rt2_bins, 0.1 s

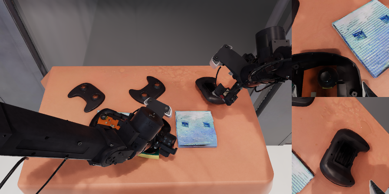R 420 -239 129, 48 30 -82, 73 -67 18, 81. L 297 -31 61, 61 -38 -70, -53 -85 -1, 69. Camera -38 -1 649, 62 0 -79, 0 -100 0

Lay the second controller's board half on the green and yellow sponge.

0 132 128 125 131 140 120 0 128 128 128 128 128 128 167
